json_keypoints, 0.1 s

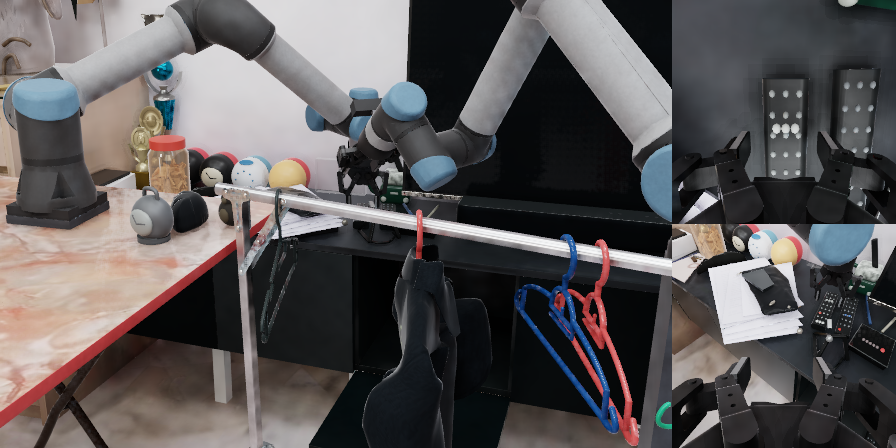R 298 60 797, 65 45 -61, 58 -82 0, 57. L 658 141 602, 0 0 -100, 18 -98 0, 59. Camera -1286 -336 1213, 91 26 -32, 27 -96 0
{"right": {"points": [220.7, 5.2, 870.7, 276.1, 91.0, 797.0, 320.4, 28.2, 797.2]}, "left": {"points": [657.5, 141.0, 721.6, 664.6, 102.4, 601.5, 650.7, 180.2, 601.6]}}

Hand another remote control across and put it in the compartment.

{"right": {"points": [220.6, 5.1, 870.6, 276.0, 91.1, 796.9, 320.4, 28.1, 797.2]}, "left": {"points": [657.1, 141.8, 708.1, 664.0, 103.6, 587.9, 650.0, 181.4, 588.3]}}
